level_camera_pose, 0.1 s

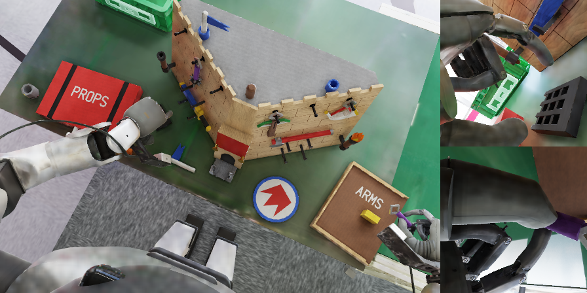R 476 886 29, -41 85 33, 61 -2 80, 12, tips 97 104 120, 78 139 116, 44 105 59, 26 112 67, 5 111 69. L -189 933 306, -28 86 42, -84 -1 -54, 61, tips 47 -86 137, 37 -184 129, 12 -108 69, -7 -113 76, -29 -111 74. Camera 974, 0 97 24, 100 0 0
R619721257459585533561498580012t500500500i500500500m500500500r500500500l500500500 L453733326472586542416499446061t500500500i500500500m500500500r500500500l500500500

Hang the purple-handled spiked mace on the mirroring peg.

R608715266455576546566494575000 L453733326472586542416499446066
